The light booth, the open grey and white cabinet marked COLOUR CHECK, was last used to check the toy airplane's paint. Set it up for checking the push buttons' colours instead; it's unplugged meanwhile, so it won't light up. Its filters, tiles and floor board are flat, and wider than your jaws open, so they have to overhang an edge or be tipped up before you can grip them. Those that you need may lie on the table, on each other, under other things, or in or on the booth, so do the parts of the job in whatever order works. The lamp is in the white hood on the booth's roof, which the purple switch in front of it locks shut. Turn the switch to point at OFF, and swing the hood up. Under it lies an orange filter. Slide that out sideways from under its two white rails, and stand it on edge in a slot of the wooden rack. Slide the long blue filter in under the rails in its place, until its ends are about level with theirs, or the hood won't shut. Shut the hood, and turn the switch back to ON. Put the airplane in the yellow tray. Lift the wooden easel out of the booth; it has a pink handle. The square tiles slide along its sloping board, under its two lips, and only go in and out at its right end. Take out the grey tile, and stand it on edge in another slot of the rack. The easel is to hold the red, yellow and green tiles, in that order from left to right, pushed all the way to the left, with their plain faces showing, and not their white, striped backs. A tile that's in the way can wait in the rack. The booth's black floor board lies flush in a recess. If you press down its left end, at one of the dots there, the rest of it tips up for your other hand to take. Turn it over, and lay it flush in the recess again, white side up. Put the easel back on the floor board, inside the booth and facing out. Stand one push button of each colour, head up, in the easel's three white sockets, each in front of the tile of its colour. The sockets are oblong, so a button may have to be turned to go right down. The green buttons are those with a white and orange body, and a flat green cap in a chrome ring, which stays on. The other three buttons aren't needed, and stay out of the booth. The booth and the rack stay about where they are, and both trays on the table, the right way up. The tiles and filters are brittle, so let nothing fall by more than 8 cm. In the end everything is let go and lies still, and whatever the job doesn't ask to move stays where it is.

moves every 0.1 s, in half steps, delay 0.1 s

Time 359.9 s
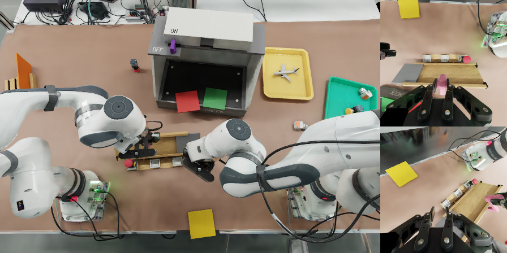C570 R496719291458590490424472558031e616595276 L452714310502600502400502490026e352594270

R524458524475544512505 L493522489
R526460526473544514505 L493522489
R528460527471542511500 L493522489
R530462527469540511500 L493522489
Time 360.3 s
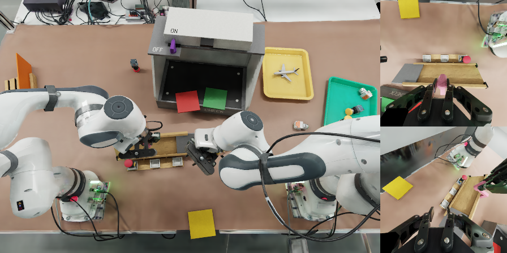C570 R498713294449585487441477578036e620594273 L452714310502600502400502490026e352594270

R532462525467540513500 L493522489
R532466525465538513500 L493522489
R534468525465538513500 L493522489
R536474527463536513500 L493522489
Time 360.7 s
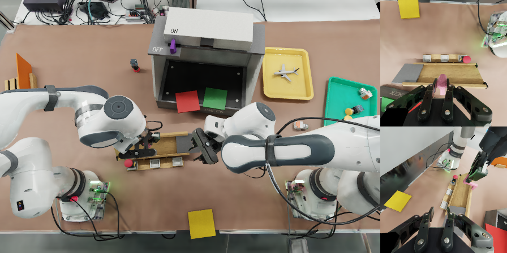C570 R500709298441579483457488590036e624593272 L452714310502600502400502490026e352594270

R538480529463534515500 L493522489
R541488532461532515500 L493522489
R543496534460532517500 L493522489
R545506538458530516500 L493522489
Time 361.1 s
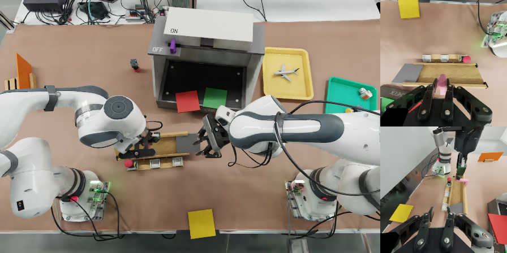C570 R503707302432570479474504596036e628593272 L452714310502600502400502490026e352594270

R547514540458528516500 L493522489
R550526545456526516500 L493522489
R550534549454526516500 L493522489
R552550553454524516500 L493522489
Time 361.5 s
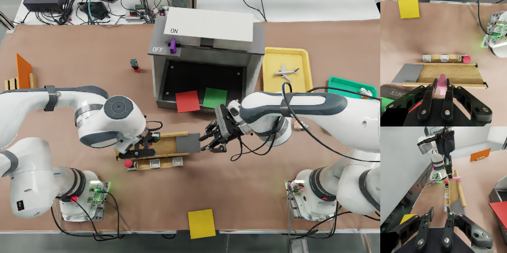C570 R510709308421555473486526595036e628593276 L452714310502600502400502490026e352594270

R549566555454522516500 L493522489
R547584554457520514500 L493522489
R543596554457516514500 L493522489
R542602552459514512500 L493522489
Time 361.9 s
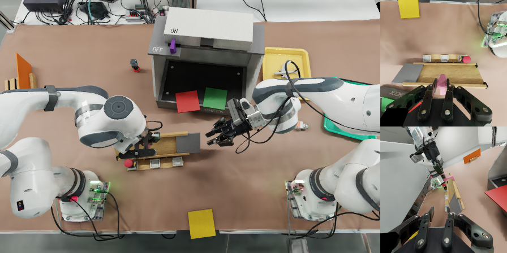C570 R516716315414541470490545589036e623594284 L452714310502600502400502490026e352594270

R536600549463512511500 L493522489
R525582540471510505500 L493522489
R501572528478506504500 L493522489
R484562517482504502500 L493522489
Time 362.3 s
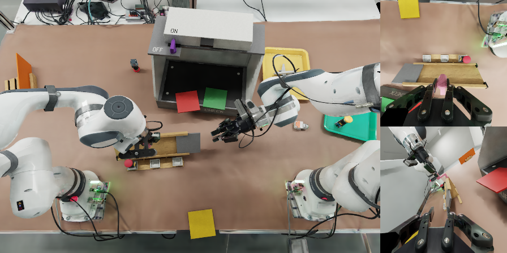C570 R520726320410532469492557582036e614599296 L452714310502600502400502490026e352594270

R477556510484504503500 L493522489
R481550508486504501500e463536559 L493522489
R484542503490502499500e472530548 L493522489
R484532499492502499500 L493522489
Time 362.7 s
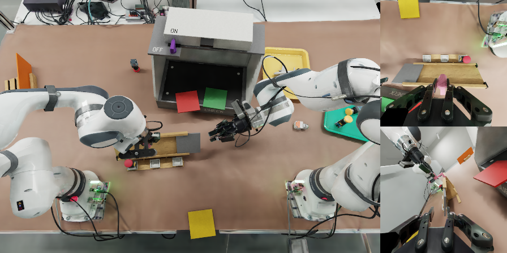C570 R517731320410529468492560579036e609602302 L452714310502600502400502490026e352594270

R484526499 L493522489
R482522496 L493522489
R482522494 L493522489
R484524495 L493522489
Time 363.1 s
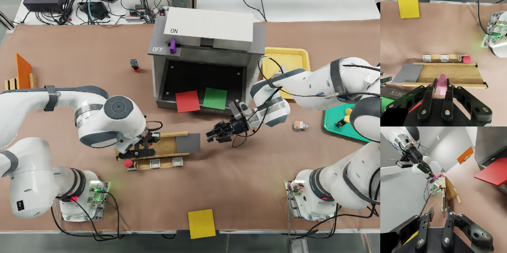C570 R514731320409528469491561579036e607603304 L452714310502600502400502490026e352594270

R488526495 L493522489
R494528495 L493522489
R498526498 L493522489
R500526498 L493522489
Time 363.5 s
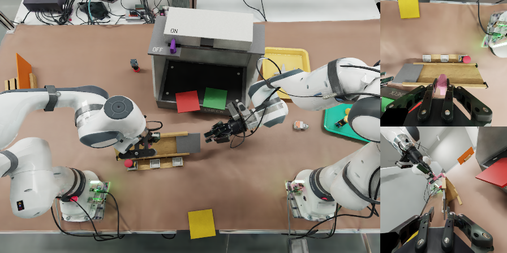C570 R513732320409527469491561579036e606604304 L452714310502600502400502490026e352594270

R500524498 L493522489
R500524498 L493522489
R500522498 L493522489
R500518500 L493522489
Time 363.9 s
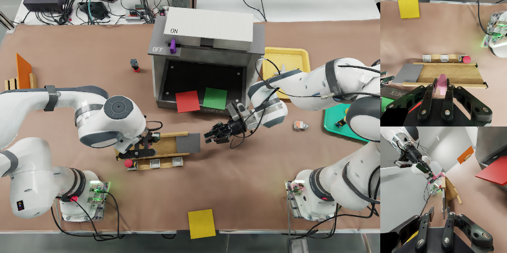C570 R513733319409528468492562578036e606605305 L452714310502600502400502490026e352594270

R502510504 L493522489
R502502504 L493522489
R502498504 L493522489
R502494502 L493522489
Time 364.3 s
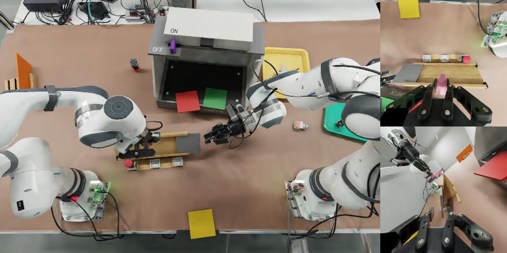C570 R513735319409529469493562578036e605606306 L452714310502600502400502490026e352594270

R502496500 L493522489
R502496498 L493522489
R502496498 L493522489
R502496498 L493522489
R502496498 L493522489
R502496498 L493522489
R502496498 L493522489
R490504495 L493522489
R479512492502500502500 L493522489
R465516489 L493522489
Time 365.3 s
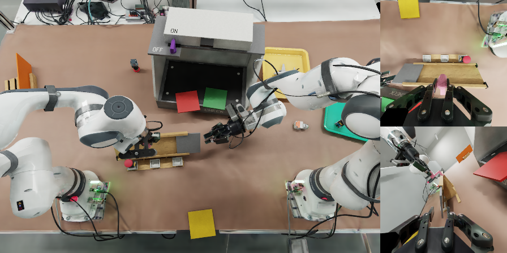C570 R512735319409528469492562578036e604606306 L452714310502600502400502490026e352594270

R457520488 L493522489
R463524489 L493522489
R463526489 L493522489
R467526491 L493522489
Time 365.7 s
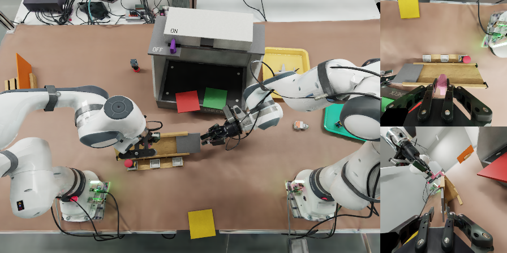C570 R508735317409528469492562578036e603606306 L452714310502600502400502490026e352594270

R468526493 L493522489
R474524496 L493522489
R476522496 L493522489
R476522496 L493522489
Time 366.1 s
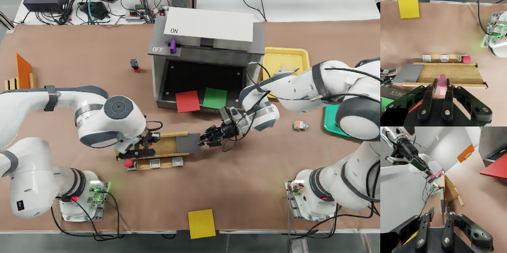C570 R505736317409528469492562578036e601608307 L452714310502600502400502490026e352594270

R474522494 L493522489
R472524494 L493522489
R476522494 L493522489
R482520496 L493522489
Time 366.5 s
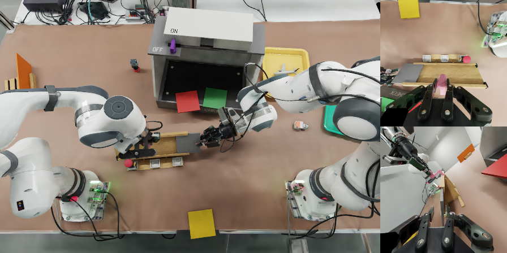C570 R503737316409528469492562578036e600608307 L452714310502600502400502490026e352594270

R486520499 L493522489
R490518499 L493522489
R490518499 L493522489
R490518499 L493522489
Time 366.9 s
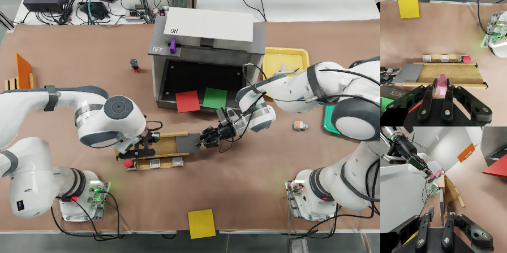C570 R502737316409528469492562578036e599609307 L452714310502600502400502490026e352594270

R492516499 L493522489
R494512499 L493522489
R498506502 L493522489
R502502504 L493522489
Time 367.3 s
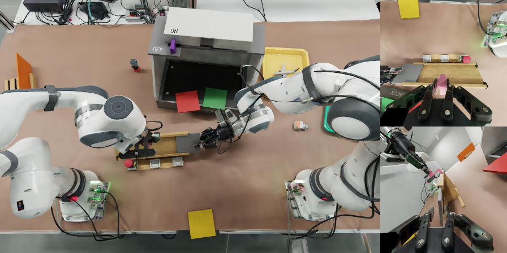C570 R501740315409528469492562578036e598610308 L452714310502600502400502490026e352594270

R504498504 L493522489
R504496502 L493522489
R502494500 L493522489
R502494498 L493522489
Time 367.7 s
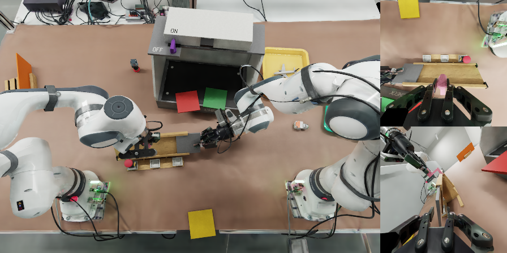C570 R501740316409528469492562578036e597611308 L452714310502600502400502490026e352594270

R500494498 L493522489
R500494498 L493522489
R502494498 L493522489
R502494498 L493522489
R502494500500500502463 L493522489
R502494500500500502463 L493522489
R502494498500500502465 L493522489
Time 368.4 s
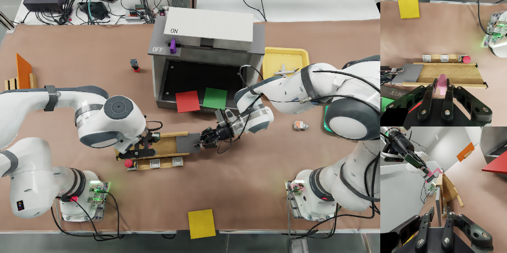C570 R501740316409528469492562578019e597611308 L452714310502600502400502490026e352594270

R502494498500500502481 L493522489
R502498502500500500493 L493522489
R502498502500500500493 L493522489
R502498502500500500493 L493522489
L493522489
L493522489
L493522489
L493522489
L493522489
L493522489
L493522489
L493522489
L493522489
L493522489
L493522489
L493522489
L493522489
L493522489
L493522489
L493522489
L493522489
R510498501 L493522489
R516498501 L493522489
R522498502 L493522489
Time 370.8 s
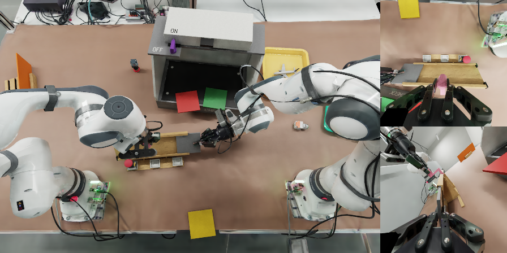C570 R501739316409528469492561579007e598610308 L452714310502600502400502490026e352594270

R526500500 L493522489
R532500501 L493522489
R538500499 L493522489
R542500498 L493522489
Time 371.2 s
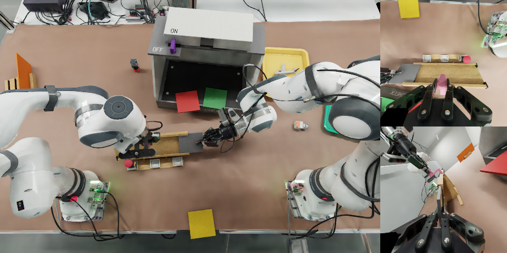C570 R505739316409528469492561578007e599609308 L452714310502600502401502490026e352594270

R544500498 L493522489
R545502496 L493522489
R545502496 L491522489
R533502495 L491522489
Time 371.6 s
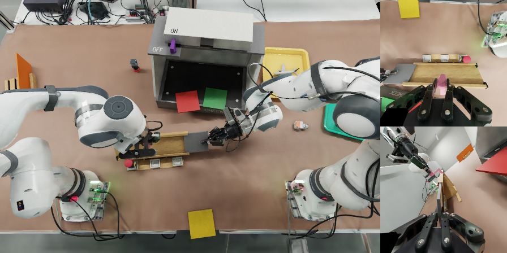C570 R511739317409528469492562578007e602608308 L452714310502600502401502490026e352594270

R529502493 L491522489
R525502490 L491522489
R523502488 L491522489
R517502487 L491522489
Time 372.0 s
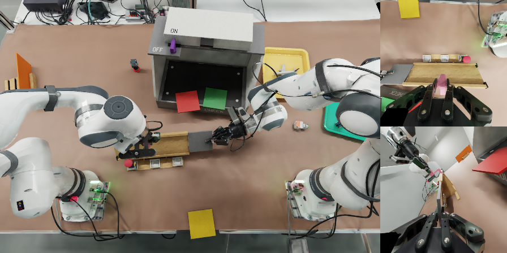C570 R516739318409528470494562578007e604607308 L452714310502600502401502490026e352594270

R515500485 L491522489
R516498483 L491522489
R516498481 L491522489
R518496482 L491522489
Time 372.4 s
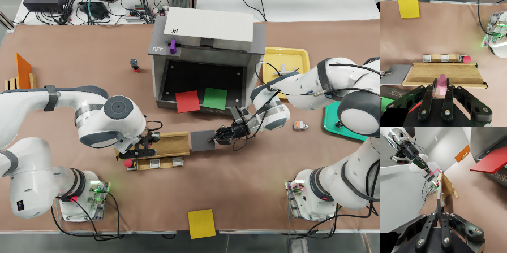C570 R519739319409528470494562578007e605607308 L452714310502600502401502490026e352594270

R514496481 L491522489
R508496481 L491522489
R504498482 L491522489
R500498482 L491522489
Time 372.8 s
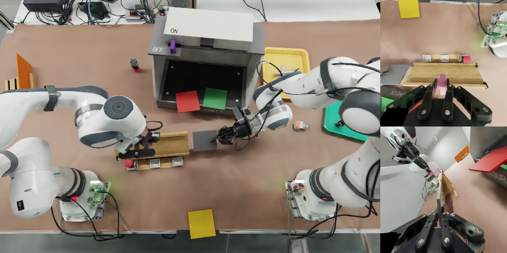C570 R520739319409528471494562578007e605606308 L452714310502600502401502490026e352594270

R500498482 L491522489
R500498482 L491522489
R499500484 L491522489
R499502488 L491522489
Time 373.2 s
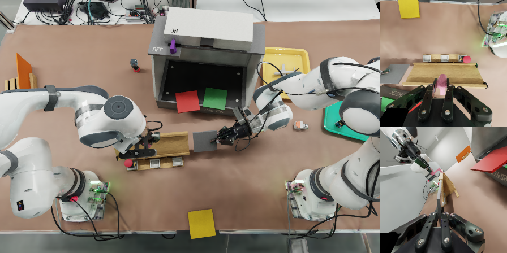C570 R520739317409527469492562578007e605606308 L452714310502600502401502490026e352594270

R499502492 L491522489
R496502496 L491522489
R496502498 L491522489
R496502498 L491522489
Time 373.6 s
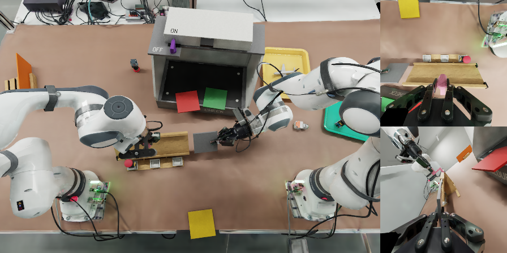C570 R520739317409527469491562578007e605606308 L452714310502600502401502490026e352594270

R496502498 L491522489
R496502500 L491522489
L491522489
L491522489
R498502502 L491522489
R498502502 L491522489
R498502502 L491522489
R498502502 L491522489498500504520
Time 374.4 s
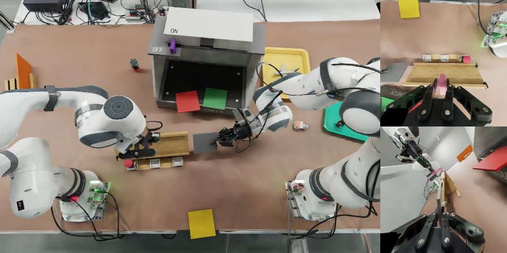C570 R520738316409527469491562578007e605606308 L452714310502600502401502490026e352594270

R498502502 L491522489498500504520
R498502502 L491522489498500504520
R498502502 L497518492498500504513
R498502502 L510498499
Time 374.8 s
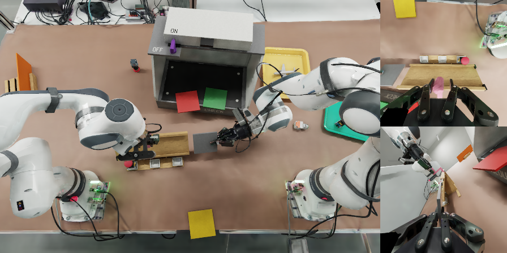C570 R520738316409527469491562578007e605606308 L450719308499600501400499490046e353594270

R498502502 L514486503
R498502502 L514482503
R498502502 L514482503
R500504502 L508486501
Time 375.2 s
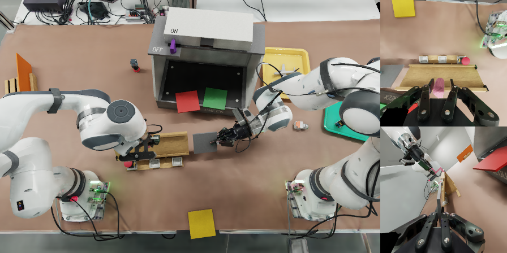C570 R520738316409527469491561578007e605606308 L451718309500600501400500490046e354594270

R500504502 L502492498
R500504502 L498496496
L498500496
R516482501 L498500496
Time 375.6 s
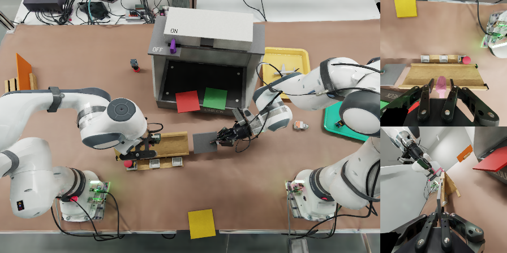C570 R520739316409527469491561578007e606606308 L451717309499600501400499490046e354594270

R534460501500498500493 L500500496
R531432495506492501493 L500472496
R527406486512488503493 L500444496
R518386478516484505493 L504416498
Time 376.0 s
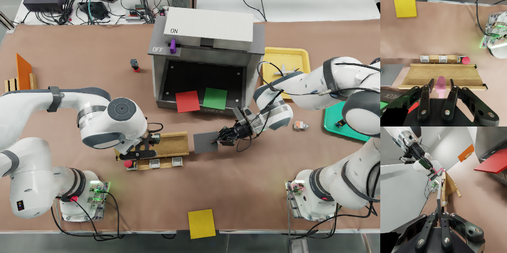C570 R521735317410527466488559580007e608604305 L451716309498600501401498490046e353594270

R513380469518482506493 L504398496500504496500
R505382462518480506493 L508392499501508494500
R502388456518478504493 L510394503499514494500
R496396453518476506493 L513398507498520496500
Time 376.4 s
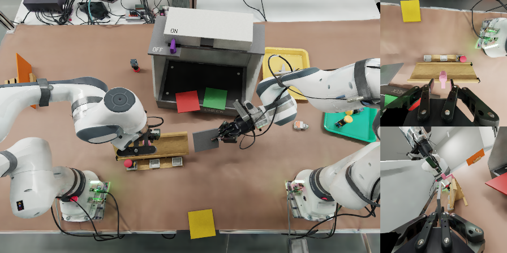C570 R519719314412527460477550583007e617597295 L453701310498600501400498491046e349595269

R494400453518476506493 L515402509498522496500
R490406455517476508493 L515404511498524496500
R486408459517476508493 L513404513498524498500
R481406464517476508493 L509402515498524498495
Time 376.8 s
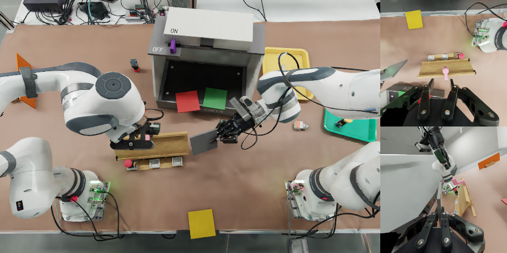C570 R516706308416527452465540584007e623594285 L455687311498600501400498501046e347596269

R477402470517474510493 L507400517498524498495
R476400478517472510493 L506402519498524496494
R478398482515470511493 L506402519498524496500
R479396490515470511493 L510404519498524498500
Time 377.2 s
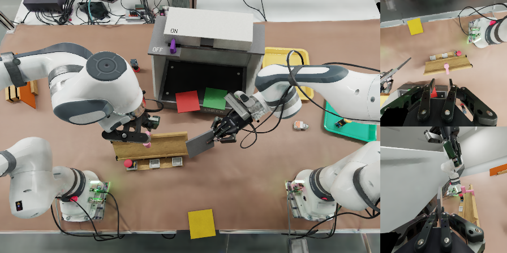C570 R511691305423528443450528582007e627593280 L457670313499600501401499513040e347596269

R480398498515468513493 L514404519498524498500
R483402511515468511493 L524408522498524498500
R486404521513466511493 L534412525498524500500
R490410541513466511493 L546418526498522502500
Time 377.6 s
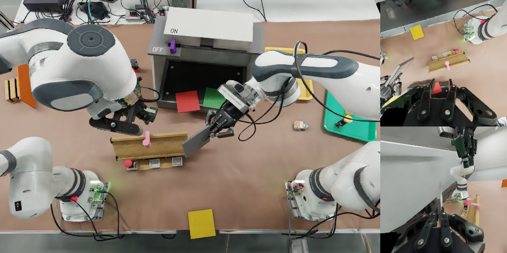C570 R507676305431529434435515575007e628593280 L459655314501600501403501523040e349595271

R495420558511464509493 L558424525500522502500
R497434576509464507493 L568428526500520502500
R498448588507464507493 L574432525498518502500
R498456594506466505493 L578436525498518504500
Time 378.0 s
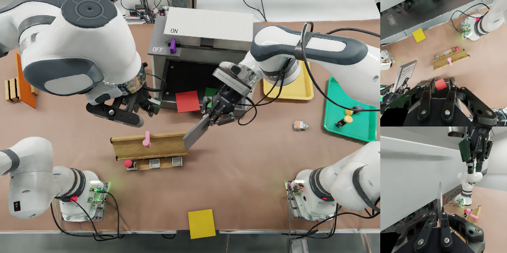C570 R507663313440531426423506564007e624594286 L467644316501600501405501532040e358594273

R497462598506466505493 L582438527498516502500
R498466590506466505493 L588442528498516502500
R501470582506468505493 L590444528498514502500
R503484560504476502493 L594448526500514502500
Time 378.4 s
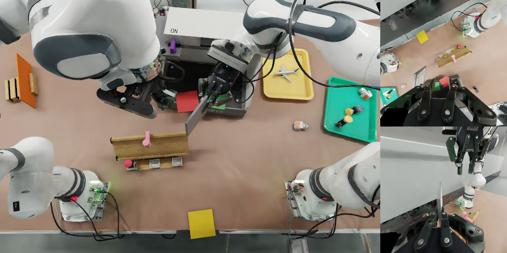C570 R506657322449532420416502554007e618597294 L477636317501600500407501538040e369593276

R506496541502484502493 L596450527500512502500
R510504523500490500493 L598452527500512502500
R517506514500494500493 L598454529500512502500
R519506512 L598458531500512502500
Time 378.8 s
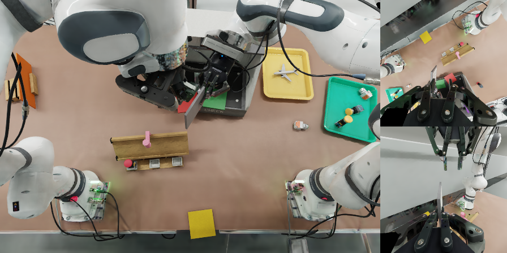C570 R504656326452532418414500550007e614599299 L489629318500600500410500543040e384594278

R519504510 L596464531502512500500
R515504511 L574476529502510500500
R509504509 L552504529502506500500
R503504506 L530526527
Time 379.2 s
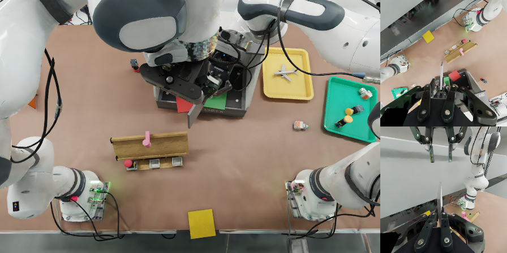C570 R506657327454532417413500549007e614599300 L501625319500600500412499547040e398597280

L514538525
L508536525
L504536522
L502534522
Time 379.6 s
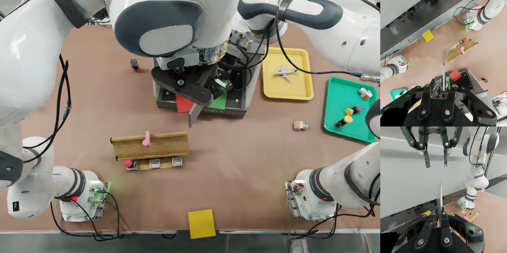C570 R506657328454532417413500549007e614600300 L503629319498600500412498547040e401598281

L498532522
L494530520
L492528519
L490526517
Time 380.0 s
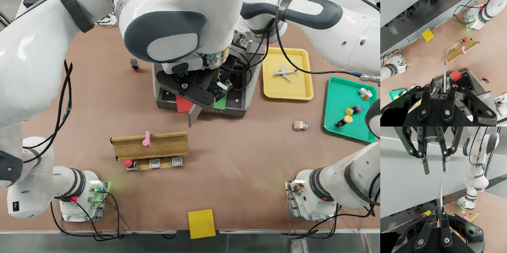C570 R506657328454532417413500549007e614600301 L504633320498600500412498547040e401598280

L488522517
L488516517
L491510515
L491508515
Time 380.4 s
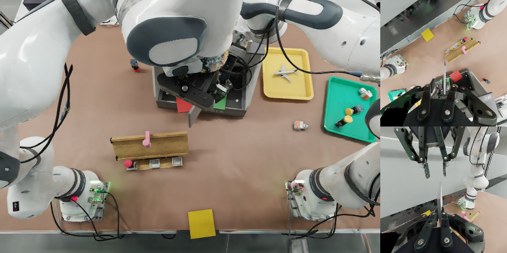C570 R506657328454532417413500549007e614600301 L504635320498600500412498547040e399597280

L493506515
L491508515
L491506511
L493506507
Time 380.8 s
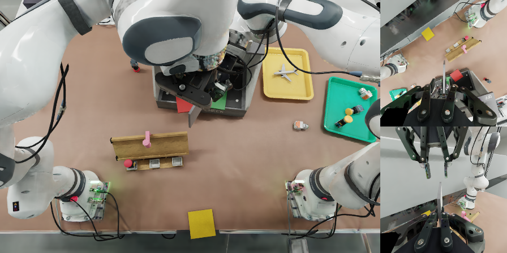C570 R506657328454532417413500548007e614600301 L503635321500600500412500547040e398597280

L498504504
hold
hold
hold
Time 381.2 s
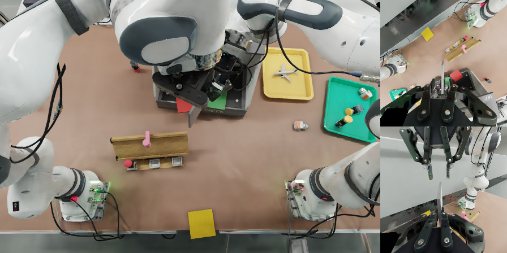C570 R506657328454532417412500548007e614600300 L502636322500600500412500548040e396596280

L504498502
L504498502
L504498502
L504498502
L504498502
L504498502
L505512507500502502500
L507526511
L505542509
L505552507
L500546502
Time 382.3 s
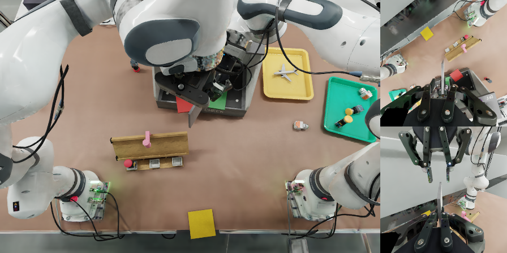C570 R506657328454532417412500548007e614600300 L504640323500600500412500548040e397597280

L496540500
L494534497
L492530497
L490522495
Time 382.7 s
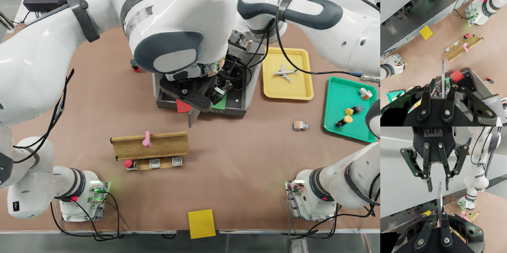C570 R506657328454532417412500548007e614600300 L505645323499600500412499548040e397597280

L488520495
L486518495
L486520495
L484520495
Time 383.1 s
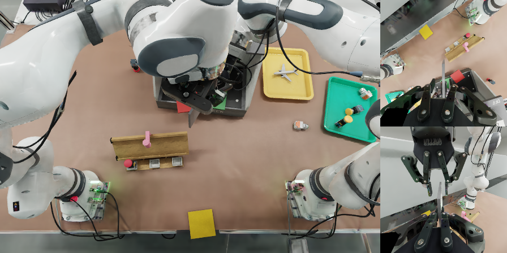C570 R506657328454532417412500548007e614600300 L505648323499600500413499548040e397597280

L484516495
L484510495
L484506495
L486502497
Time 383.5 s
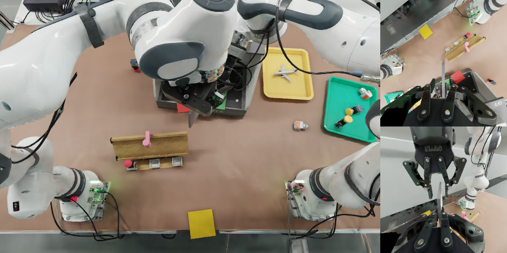C570 R506657328454532417412500548007e614600300 L505650323499600499413499549040e396596280

L486502497
L488500497
L490500497
L494500499
